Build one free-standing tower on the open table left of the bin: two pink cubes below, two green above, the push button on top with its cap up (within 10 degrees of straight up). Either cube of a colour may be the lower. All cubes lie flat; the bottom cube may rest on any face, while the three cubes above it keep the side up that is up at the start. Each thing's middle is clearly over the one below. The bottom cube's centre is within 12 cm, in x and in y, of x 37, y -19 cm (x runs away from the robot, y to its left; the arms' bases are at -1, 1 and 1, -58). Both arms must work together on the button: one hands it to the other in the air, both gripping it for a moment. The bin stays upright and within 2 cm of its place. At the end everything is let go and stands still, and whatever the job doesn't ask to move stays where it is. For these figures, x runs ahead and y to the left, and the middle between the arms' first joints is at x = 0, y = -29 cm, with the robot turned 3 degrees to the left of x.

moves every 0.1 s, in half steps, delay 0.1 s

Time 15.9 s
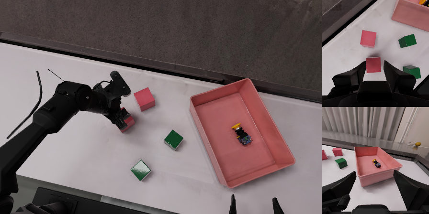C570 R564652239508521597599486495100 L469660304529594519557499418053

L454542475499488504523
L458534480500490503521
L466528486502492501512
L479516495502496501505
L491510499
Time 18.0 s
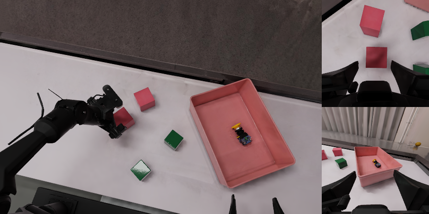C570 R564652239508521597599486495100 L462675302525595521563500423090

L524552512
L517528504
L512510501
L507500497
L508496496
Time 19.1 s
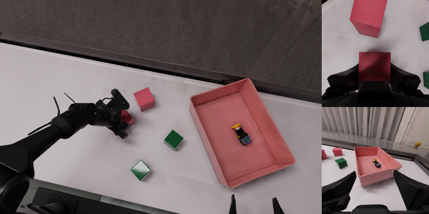C570 R564652239508521597599486495100 L465684303526594520563499422059

L500496500500500500482
L500496500502502501482
hold
hold
hold
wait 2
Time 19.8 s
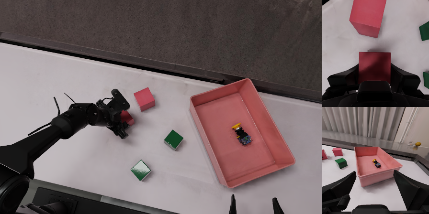C570 R564652239508521597599486495100 L465683303526594521562500422059

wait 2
L502478501500502500490
L502454501500504500490
L508418506500508500490
L512392511500512500490
L530386531498514499490
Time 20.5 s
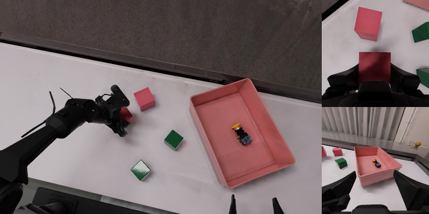C570 R564652239508521597599486495100 L466675304527594521559501420059

L545390547497516500490
L568428567497516500490
L582470578496516502490
L578510570496516502490
L565526558497514500490
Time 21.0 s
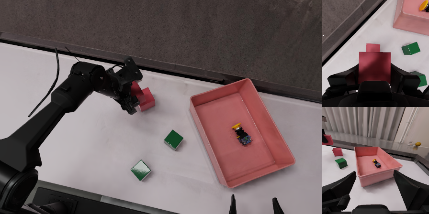C570 R564652239508521597599486495100 L479658318529594518550501413059

L539532532498510499490
L521532515498508499490
L511516505501506498490
L509498504503504495490
L511490505505502493490
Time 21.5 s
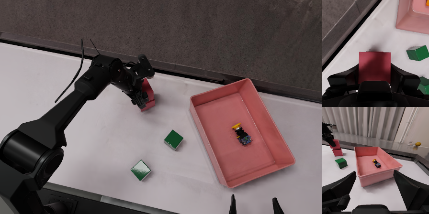C570 R564652239508521597599486495100 L484665323528595513545499411059

L509490504503502495490
L509490504503502495490
L508490503503502495490
L508490503
L506492502
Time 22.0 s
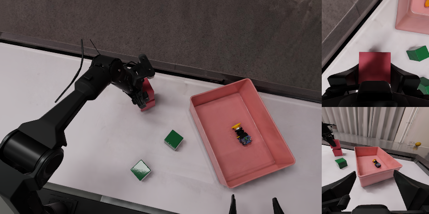C570 R564652239508521597599486495100 L485665323529595514544500410059

L503492502
L502494501
L500494500
L500494500
L500494500
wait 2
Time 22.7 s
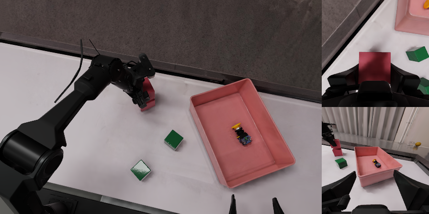C570 R564652239508521597599486495100 L485665323530594514544500410059

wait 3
L498510499
L498522499
L498526499
L497528498
L497522498
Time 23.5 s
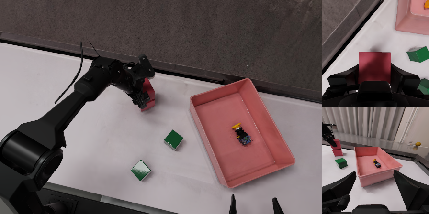C570 R564652239508521597599486495100 L485666324530594515544501410059

L497518498
L497514498
L497512498
L497512498
L497512498
L497512498497498500526
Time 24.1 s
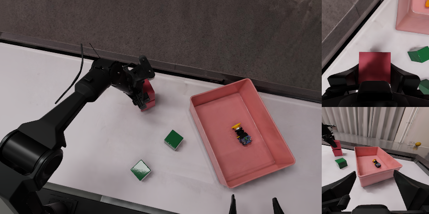C570 R564652239508521597599486495100 L485667324531594516544501410059

L498510499497498500526
L500508500499500502518
L500506500
hold
hold
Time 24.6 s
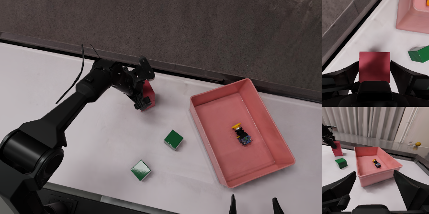C570 R564652239508521597599486495100 L485668323530594515544500410084

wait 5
L491474496
L483448493501500498500
L464410475503504492500
L446378459506510487500
L430384429510524475500
L424406400510540468500
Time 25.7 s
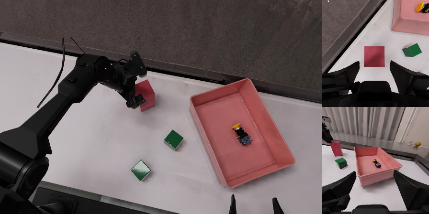C570 R564652239508521597599486495100 L479654320535592517541502409084

L450458384507556473500
L479498377504568481500
L508534378498574489500
L522554379495576497500
L531564380493574500500
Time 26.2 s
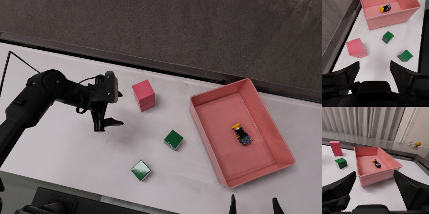C570 R564652239508521597599486495100 L470648299551586506503506400084

L535568378493576503500
L537570374492576501500
L534570375490576503500
L529566386492568504496
L525562398492560504500
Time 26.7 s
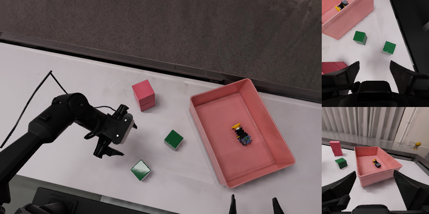C570 R564652239508521597599486495100 L477660278545588484453508412083

L516554418490546503500
L508546433489536505500
L502534452487520505500
L498524464485510504500
L495520472482506505500
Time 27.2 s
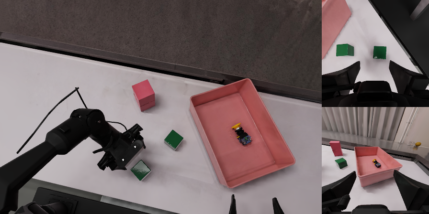C570 R564652239508521597599486495100 L481666268539589477432511427080

L495518472482504505500
L495518472482504505500
L495516472483504503500
L496512475485504504500
L498506479489504502500
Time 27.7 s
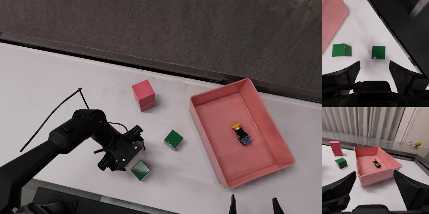C570 R564652239508521597599486495100 L480668267537589474431508428080

L500500486493502500500
L501500491
L501500496
hold
hold
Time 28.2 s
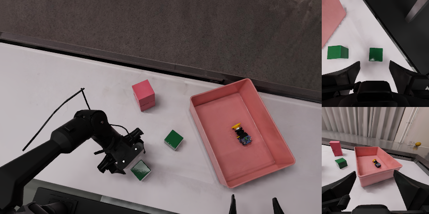C570 R564652239508521597599486495100 L480669265536588470430505428080

hold
L506520492498502503500
L513542485495506504500
L523564477495506504500
L531578477499504504500
L529570484503502502495
L522556489504500501495
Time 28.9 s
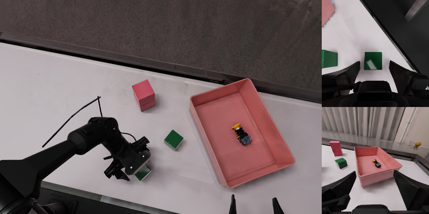C570 R564652239508521597599486495100 L483679259532588464427499431079

L514532498
L507514505
L503504507
L501502506
L500500507
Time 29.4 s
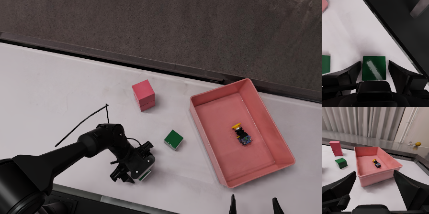C570 R564652239508521597599486495100 L486684258532588464427499431076

L500500507
L499500504503500500460
L499500504503500500460
L498500503503500500469
L499500502501500498482
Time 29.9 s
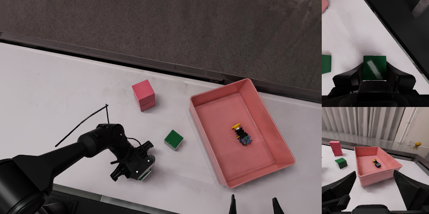C570 R564652239508521597599486495100 L486685258532588465427500431048

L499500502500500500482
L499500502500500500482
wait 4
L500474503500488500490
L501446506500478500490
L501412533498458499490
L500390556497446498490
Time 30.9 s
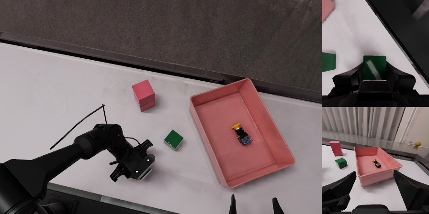C570 R564652239508521597599486495100 L486680259535588469432501427048

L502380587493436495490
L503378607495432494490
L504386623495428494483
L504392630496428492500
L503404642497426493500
